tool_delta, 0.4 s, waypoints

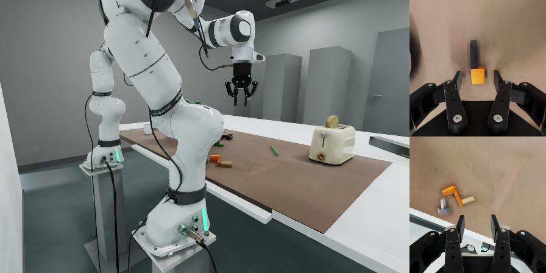R 153 55 899, 0 100 0, 90 0 -44, 42. L -236 308 1528, -1 100 0, -75 -1 -66, 54. Camera 327, 0 22 98, 100 0 0

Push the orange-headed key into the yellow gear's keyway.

R500500500500500500499 L499500503501500500501
